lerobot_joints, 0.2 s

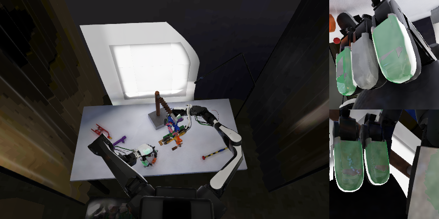R joints -16 -85 101 65 -34 -67, 464 28 183, -44 88 15, -76 -46 46, 17, tips 45 98 72, 49 54 77, 24 79 11, 36 79 -5, 51 78 -21. L joints 78 -60 53 0 -60 49, 256 140 13, -32 -68 -65, 90 -43 1, 53, tips 19 -115 69, 21 -35 73, 16 -78 7, 32 -76 -5, 50 -74 -17. Camera -192 45 1306, 56 2 -83, 3 -100 0
{"right_j1.pos": -16.3, "right_j2.pos": -84.6, "right_j3.pos": 100.6, "right_j4.pos": 64.7, "right_j5.pos": -33.7, "right_j6.pos": -67.4, "right_grip.pos": 18, "right_thumb_x.pos": 44.9, "right_thumb_y.pos": 97.8, "right_thumb_z.pos": 72.1, "right_index_x.pos": 49.2, "right_index_y.pos": 54.0, "right_index_z.pos": 76.8, "right_middle_x.pos": 24.3, "right_middle_y.pos": 78.9, "right_middle_z.pos": 10.7, "right_ring_x.pos": 36.1, "right_ring_y.pos": 79.1, "right_ring_z.pos": -5.5, "right_little_x.pos": 50.8, "right_little_y.pos": 77.7, "right_little_z.pos": -20.7, "left_j1.pos": 77.6, "left_j2.pos": -60.2, "left_j3.pos": 52.8, "left_j4.pos": -0.4, "left_j5.pos": -59.7, "left_j6.pos": 49.2, "left_grip.pos": 55, "left_thumb_x.pos": 19.3, "left_thumb_y.pos": -115.3, "left_thumb_z.pos": 69.5, "left_index_x.pos": 20.8, "left_index_y.pos": -34.9, "left_index_z.pos": 73.1, "left_middle_x.pos": 15.9, "left_middle_y.pos": -77.6, "left_middle_z.pos": 7.0, "left_ring_x.pos": 32.4, "left_ring_y.pos": -76.4, "left_ring_z.pos": -5.2, "left_little_x.pos": 49.5, "left_little_y.pos": -74.3, "left_little_z.pos": -17.5}

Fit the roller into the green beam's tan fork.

{"right_j1.pos": -16.3, "right_j2.pos": -84.6, "right_j3.pos": 100.6, "right_j4.pos": 64.7, "right_j5.pos": -33.7, "right_j6.pos": -67.4, "right_grip.pos": 0, "right_thumb_x.pos": 44.9, "right_thumb_y.pos": 98.1, "right_thumb_z.pos": 72.2, "right_index_x.pos": 49.2, "right_index_y.pos": 53.7, "right_index_z.pos": 76.9, "right_middle_x.pos": 24.3, "right_middle_y.pos": 78.9, "right_middle_z.pos": 10.7, "right_ring_x.pos": 36.1, "right_ring_y.pos": 79.1, "right_ring_z.pos": -5.4, "right_little_x.pos": 50.8, "right_little_y.pos": 77.7, "right_little_z.pos": -20.7, "left_j1.pos": 77.6, "left_j2.pos": -61.2, "left_j3.pos": 53.0, "left_j4.pos": -0.6, "left_j5.pos": -59.8, "left_j6.pos": 49.6, "left_grip.pos": 47, "left_thumb_x.pos": 19.5, "left_thumb_y.pos": -113.5, "left_thumb_z.pos": 69.3, "left_index_x.pos": 21.0, "left_index_y.pos": -36.3, "left_index_z.pos": 72.9, "left_middle_x.pos": 15.9, "left_middle_y.pos": -77.6, "left_middle_z.pos": 7.0, "left_ring_x.pos": 32.4, "left_ring_y.pos": -76.4, "left_ring_z.pos": -5.2, "left_little_x.pos": 49.6, "left_little_y.pos": -74.3, "left_little_z.pos": -17.5}
